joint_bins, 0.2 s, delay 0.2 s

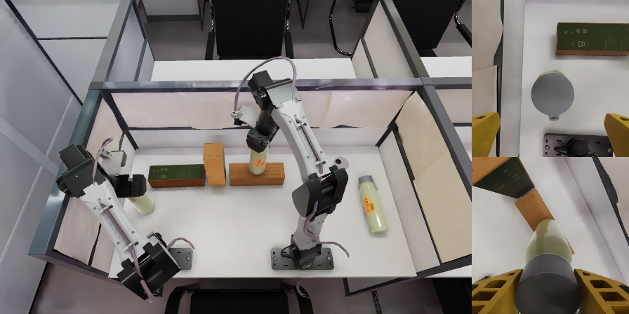R joints 22 100 114 -94 -4 -37, 304 -92 266, 13 14 -98, 86 -51 4, 45. L joints 40 57 68 -83 15 35, 165 316 230, 39 0 -92, 5 -100 2, 93. Camera -190 -33 992, 51 2 -86, 0 -100 -2

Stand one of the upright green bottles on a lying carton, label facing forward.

128 130 126 128 127 128 0 127 128 118 137 129 130 254
